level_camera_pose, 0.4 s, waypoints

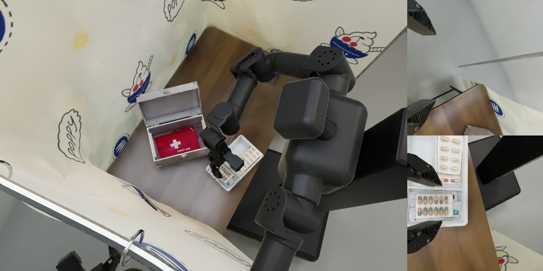R 92 1211 248, 26 93 -26, -71 0 -71, 64. L -333 948 -72, -36 84 41, 78 3 62, 108. Camera 1292, 0 95 32, 100 0 0
R523803312526593474429500429064 L417737232464584541578503562108

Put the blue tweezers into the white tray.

R536800349518593467412500453055
